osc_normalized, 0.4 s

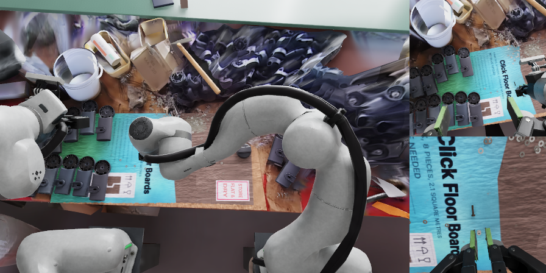R 327 158 72, 1 0 -100, 15 -99 0, 17. L 345 363 400, 46 0 -89, -2 -100 -1, 87. Camera 33 -35 1141, 35 2 -94, 4 -100 -1

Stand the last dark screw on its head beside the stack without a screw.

[0.093, 0.034, -0.094, -0.061, 0.425, -0.044, 0.61, 0.000, 0.000, 0.000, 0.000, 0.000, 0.000, -0.99]
